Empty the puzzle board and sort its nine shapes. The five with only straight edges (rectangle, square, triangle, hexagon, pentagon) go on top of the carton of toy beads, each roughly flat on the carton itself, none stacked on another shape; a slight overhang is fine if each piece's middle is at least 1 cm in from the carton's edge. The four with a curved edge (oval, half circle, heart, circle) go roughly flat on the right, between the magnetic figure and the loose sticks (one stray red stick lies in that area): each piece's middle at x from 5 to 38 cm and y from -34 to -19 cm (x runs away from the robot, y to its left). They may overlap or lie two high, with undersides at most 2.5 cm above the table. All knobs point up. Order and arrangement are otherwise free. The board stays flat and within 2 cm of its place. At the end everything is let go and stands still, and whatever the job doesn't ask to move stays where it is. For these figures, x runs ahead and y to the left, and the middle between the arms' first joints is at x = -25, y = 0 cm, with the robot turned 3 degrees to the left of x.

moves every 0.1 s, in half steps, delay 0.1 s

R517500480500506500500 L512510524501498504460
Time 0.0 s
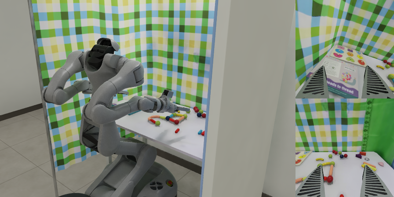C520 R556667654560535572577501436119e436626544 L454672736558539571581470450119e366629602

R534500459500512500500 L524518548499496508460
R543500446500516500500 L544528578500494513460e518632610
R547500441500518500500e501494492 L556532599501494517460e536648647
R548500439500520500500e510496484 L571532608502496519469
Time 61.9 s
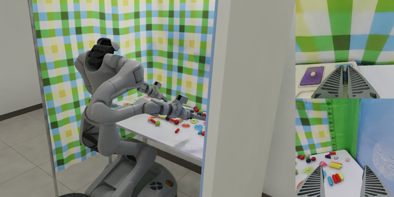C520 R582667622581535548550501414119e439628541 L543704789557554562574499433011e417656702

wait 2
L501496502
L503488503
L503462503
L503434503
L506422501
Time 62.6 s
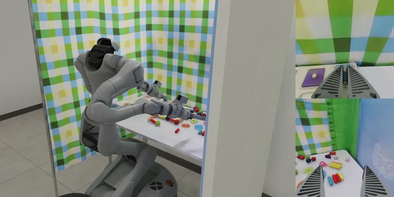C520 R582667622581535548550501414119e439628541 L542698790557554562574500433011e418656703

L506422498
L506452498
L506480498
L503494497
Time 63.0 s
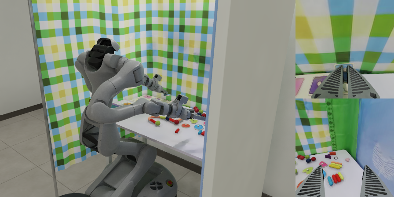C520 R582667622581535548550501414119e439628541 L542689790557554562574500433011e420655704

L503494497
L503494497
L502496499
hold
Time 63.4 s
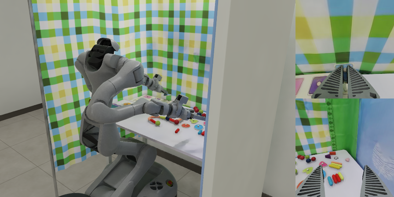C520 R582667622581535548550501414119e439628541 L543689790557554562574499433011e419655703

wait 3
L474500490500496500500
L446500482500492500500
L411508465498488501500
L389510457498484501500
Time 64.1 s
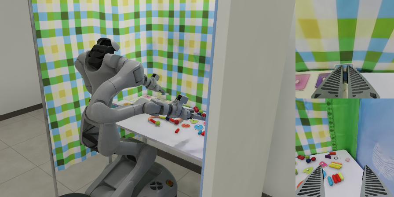C520 R582667622581535548550501414119e439628541 L533686788554553566578499437011e414659697

L378514450498482501500
L374516448498484501500
L374514448498484501500
L373514450498482501500
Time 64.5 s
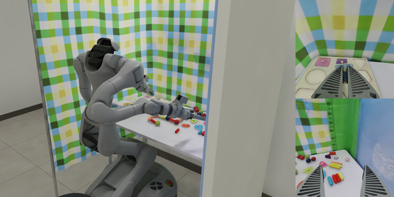C520 R582667622581535548550501414119e439628541 L507686780545553572585499448011e402665682

L374514448498482501500
L373514450497482503500
L371510451498482501500
L373510450498482501500
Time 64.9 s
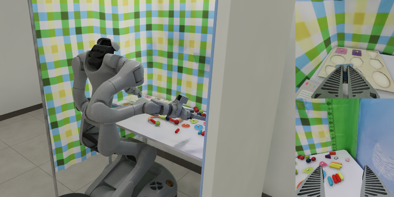C520 R582667622581535548550501414119e439628541 L482687771535553577591500459011e388666664

L371508454498482501500
L369506458498480501500
L379506460500482500500
L387506461500484500500
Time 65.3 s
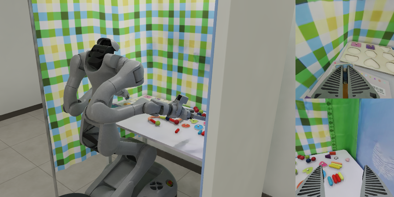C520 R582667622581535548550501414119e439628541 L457687763525553581596499471011e374661647

L409518466498486501500e450454417
L426528473498490501500e463456430
L459536485
L481538492
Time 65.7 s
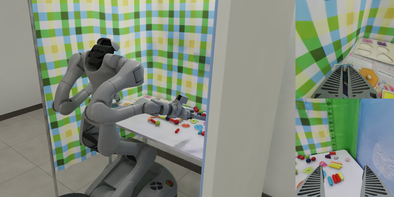C520 R582667622581535548550501414119e439628541 L443692758519554582598499478011e365654634

L495528497
L499516498
L501506502503500500524
L501502502503500500524
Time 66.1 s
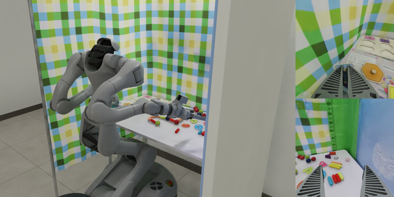C520 R582667622581535548550501414119e439628541 L442696758519554582598499478020e363652633

L500500500501500502514
hold
hold
hold
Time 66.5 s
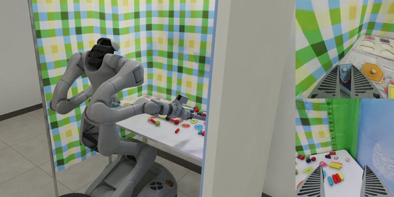C520 R582667622581535548550501414119e439628541 L442696757518554582598499478033e363652633

hold
hold
L503476503
L505454503
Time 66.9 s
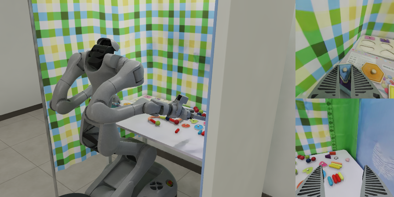C520 R582667622581535548550501414119e439628541 L442694758518554582598501478033e365654635

L551458528500506497500
L596474550500512497500
L622484566500514497500
L633490569500516497500
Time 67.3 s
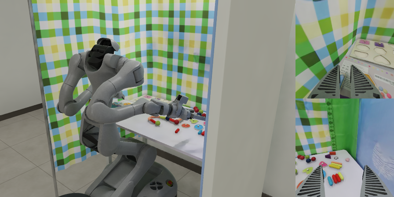C520 R582667622581535548550501414119e439628541 L457689765524554581596500472033e375661646

L635490572500516497500
L635490572500516497500
L637490571500516497500
L635492570502516499500
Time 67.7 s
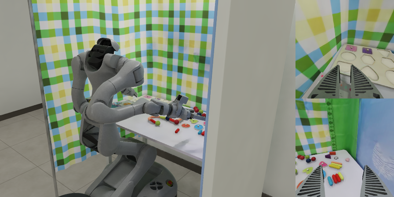C520 R582667622581535548550501414119e439628541 L483689779532554578592500462033e393667668

L635498570502516499500
L631502573502516499500
L615508571502514499500
L602516564502512499500
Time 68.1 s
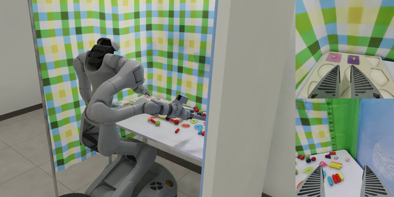C520 R582667622581535548550501414119e439628541 L509693791541555573587500451033e406665686

L575516550502508499500
L555510538503506497500
L528502521
L508496509
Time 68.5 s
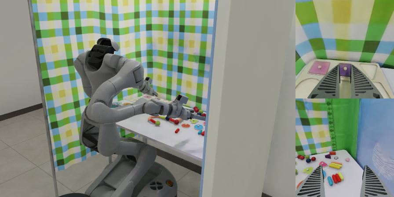C520 R582667622581535548550501414119e439628541 L520696798545554571585500447033e412661695

L503496503
L503496503
L503496503
L503496500
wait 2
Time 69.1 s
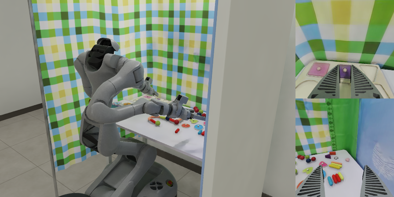C520 R582667622581535548550501414119e439628541 L521696799545554572585500447033e412660696

hold
L509520514
L514540527
L509540524
L503528513
L501518504
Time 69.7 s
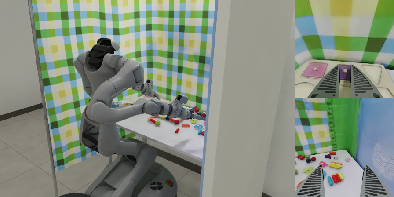C520 R582667622581535548550501414119e439628541 L523703802545553572585499447033e413659698

L501512502
L500506500498500501486
L500502500498500501486
L499504498498500501494
